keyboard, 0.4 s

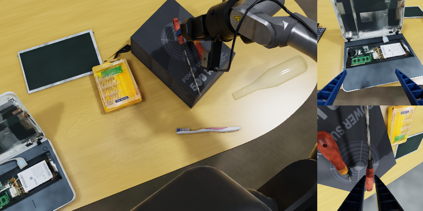R 65 977 488, -52 83 20, -85 -46 -26, 18. L -388 1019 -23, -27 59 76, 94 1 33, 101. Camera 1128, 0 96 28, 100 0 0

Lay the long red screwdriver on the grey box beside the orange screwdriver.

R> a10 f23 s2 q3 x18
